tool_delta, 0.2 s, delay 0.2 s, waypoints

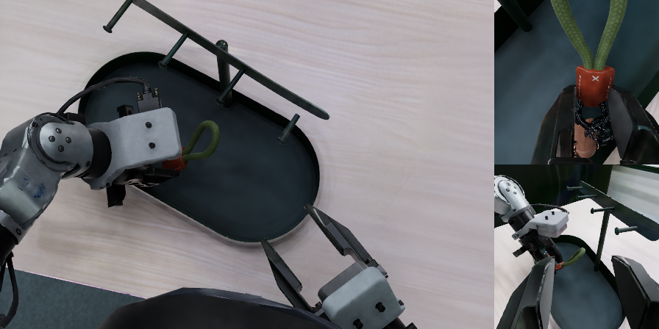R 40 600 62, -58 18 79, 80 0 59, 42. L -87 762 157, 60 79 9, 16 -2 -99, 23. Camera 807, 0 98 20, 100 0 0

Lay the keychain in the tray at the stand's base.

R500500500500499501501 L503501515499487504477
